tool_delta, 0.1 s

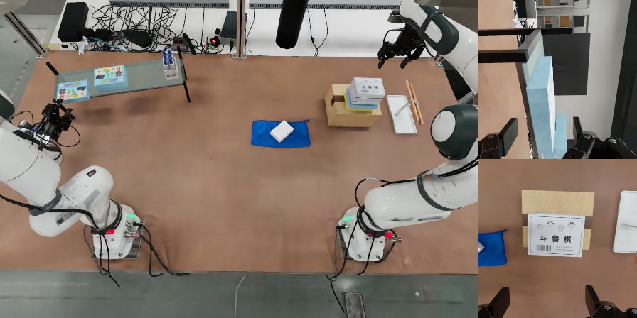R 606 761 732, -2 99 -11, 100 2 3, 88. L -764 977 691, 18 0 98, 0 -100 0, 68. Camera 1159, 2 91 40, 100 -2 0

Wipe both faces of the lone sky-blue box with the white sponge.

L502493523501499499501
